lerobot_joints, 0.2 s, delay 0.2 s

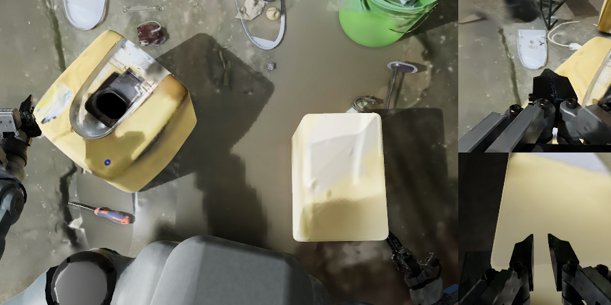R joints -89 30 -5 58 111 -21 -86, 237 -393 238, 74 68 0, 0 0 -100, 15. L joints 149 -45 -85 -122 -72 -2 -7, 337 568 433, 88 24 -42, 26 -97 0, 0. Camera 104 17 1443, 20 5 -98, 23 -97 0
{"right_j1.pos": -89.5, "right_j2.pos": 30.2, "right_j3.pos": -4.6, "right_j4.pos": 58.0, "right_j5.pos": 111.0, "right_j6.pos": -20.9, "right_j7.pos": -85.8, "right_grip.pos": 15, "left_j1.pos": 149.1, "left_j2.pos": -44.6, "left_j3.pos": -85.0, "left_j4.pos": -121.5, "left_j5.pos": -72.2, "left_j6.pos": -2.4, "left_j7.pos": -7.5, "left_grip.pos": 0}

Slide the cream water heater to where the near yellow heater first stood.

{"right_j1.pos": -89.4, "right_j2.pos": 30.6, "right_j3.pos": -5.7, "right_j4.pos": 58.4, "right_j5.pos": 109.3, "right_j6.pos": -20.7, "right_j7.pos": -86.7, "right_grip.pos": 15, "left_j1.pos": 149.1, "left_j2.pos": -44.6, "left_j3.pos": -85.0, "left_j4.pos": -121.5, "left_j5.pos": -72.2, "left_j6.pos": -2.4, "left_j7.pos": -7.5, "left_grip.pos": 0}
